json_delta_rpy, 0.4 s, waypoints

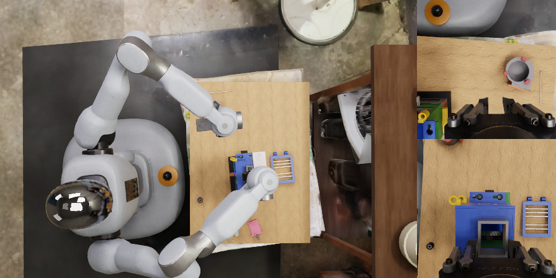R 534 -10 309, 1 -1 -100, 100 -3 1, 44. L 433 190 252, 0 1 -100, 2 100 1, 23. Camera 343 132 1992, 2 1 -100, 99 -12 2

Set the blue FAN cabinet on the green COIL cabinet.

{"right": {"position": {"x": 0.5, "y": 0.1, "z": -10.0}, "rotation": {"roll": -0.1, "pitch": 0.0, "yaw": 0.0}, "grip": 0.00}, "left": {"position": {"x": 0.1, "y": -0.3, "z": 0.0}, "rotation": {"roll": 0.1, "pitch": 0.0, "yaw": 0.0}, "grip": 0.23}}
